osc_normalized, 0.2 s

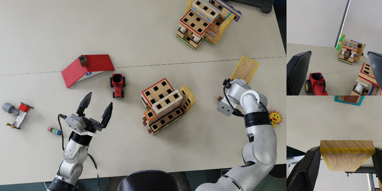R 363 -332 79, 40 -32 -86, 59 81 -3, 63. L 318 124 174, 84 -48 25, -54 -80 26, 75. Camera 69 12 950, 31 -2 -95, -8 -100 0

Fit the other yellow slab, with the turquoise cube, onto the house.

[-0.140, 0.025, 0.053, 0.001, 0.000, -0.103, -0.20, 0.000, 0.000, 0.000, 0.000, 0.000, 0.000, -0.84]
